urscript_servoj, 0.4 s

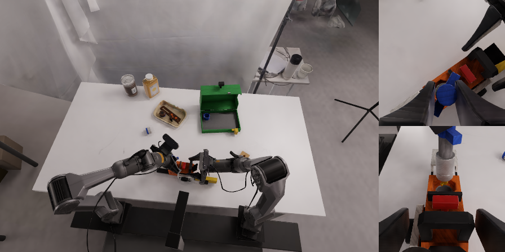R joints 42 102 -27 -70 -54 23, 198 -21 100, 8 89 -45, 100 -10 -1, 70. L joints -56 73 -49 13 38 -23, 206 58 175, 41 -35 -84, -65 -76 -1, 19. Camera -150 -30 1059, 51 2 -86, 6 -100 1
servoj([0.7246, 1.7860, -0.4674, -1.2284, -0.9386, 0.3939]) # right
rq_move(77) # right
servoj([-0.9809, 1.2695, -0.8574, 0.2271, 0.6667, -0.4042]) # left
rq_move(207) # left

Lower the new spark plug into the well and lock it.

servoj([0.7323, 1.7865, -0.4755, -1.2232, -0.9294, 0.3938]) # right
rq_move(227) # right
rq_move(255) # left
